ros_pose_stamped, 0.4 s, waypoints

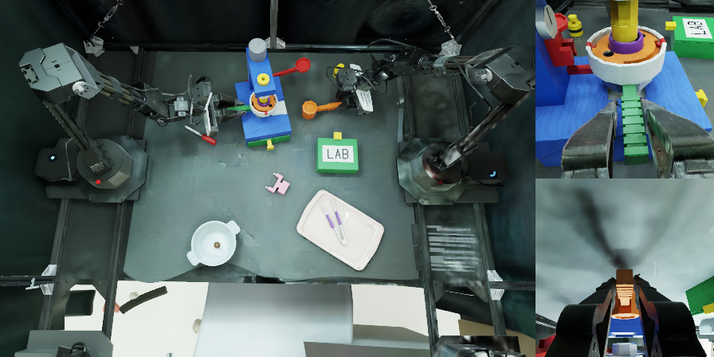R 212 -201 23, -12 58 -81, -98 -18 1, 16. L 159 89 94, 19 -95 -25, -98 -19 0, 16. Camera -300 20 983, 27 -1 -96, 1 -100 1
right_pose: {position: {x: 0.2122, y: -0.2010, z: 0.0228}, orientation: {x: -0.730, y: 0.609, z: 0.241, w: 0.193}}
right_gripper: {position: 0.0160}
left_pose: {position: {x: 0.1587, y: 0.0892, z: 0.0938}, orientation: {x: 0.608, y: -0.503, z: 0.475, w: 0.389}}
left_gripper: {position: 0.0159}

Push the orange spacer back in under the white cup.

right_pose: {position: {x: 0.2123, y: -0.2010, z: 0.0228}, orientation: {x: -0.730, y: 0.610, z: 0.241, w: 0.194}}
right_gripper: {position: 0.0000}
left_pose: {position: {x: 0.1596, y: 0.0896, z: 0.0989}, orientation: {x: 0.610, y: -0.501, z: 0.474, w: 0.390}}
left_gripper: {position: 0.0000}
